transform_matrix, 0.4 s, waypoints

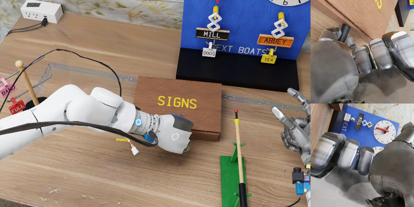R 605 -205 188, 46 88 13, -86 40 31, 95, tips -58 -109 233, -55 -224 231, -15 -140 134, 6 -140 130, 26 -146 123. L 557 39 28, 61 5 -79, 8 -100 0, 15, tips -38 158 222, -39 183 224, -16 156 126, 5 157 121, 24 162 112. Camera 36 -18 883, 59 12 -80, 20 -98 0
right matrix: -0.223 -0.859 0.461 0.605 0.258 0.404 0.877 -0.205 -0.940 0.315 0.132 0.188; gripper: 0.095; thumb: -0.058 -0.109 0.233; index: -0.055 -0.224 0.231; middle: -0.015 -0.140 0.134; ring: 0.006 -0.140 0.130; little: 0.026 -0.146 0.123
left matrix: 0.789 0.080 0.609 0.557 0.063 -0.997 0.048 0.039 0.611 0.000 -0.791 0.028; gripper: 0.015; thumb: -0.038 0.158 0.222; index: -0.039 0.183 0.224; middle: -0.016 0.156 0.126; ring: 0.005 0.157 0.121; little: 0.024 0.162 0.112

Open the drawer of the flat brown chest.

left matrix: 0.788 0.080 0.610 0.528 0.063 -0.997 0.049 0.036 0.612 0.000 -0.791 0.028; gripper: 0.008
